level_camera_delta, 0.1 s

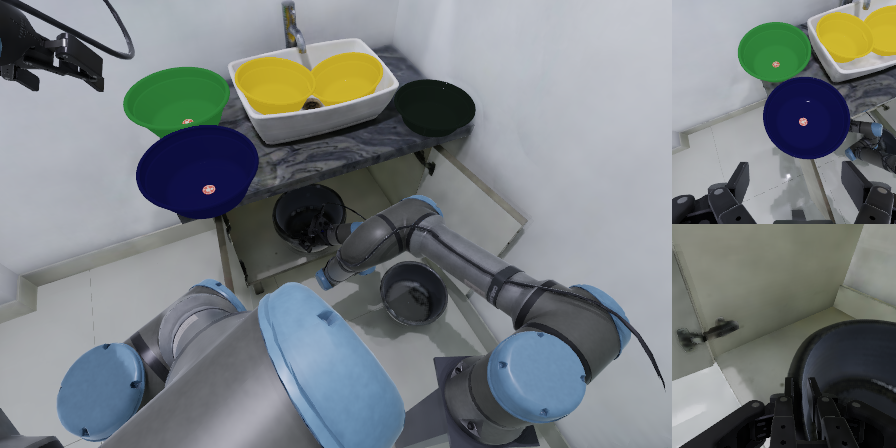R -120 1171 765, -80 53 29, 27 -12 96, 17. L -383 318 468, -3 87 49, 100 1 4, 88. Camera 1555, 2 82 58, 100 -3 0

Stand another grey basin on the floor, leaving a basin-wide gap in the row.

R501489502498500500484 L500500500500500500501
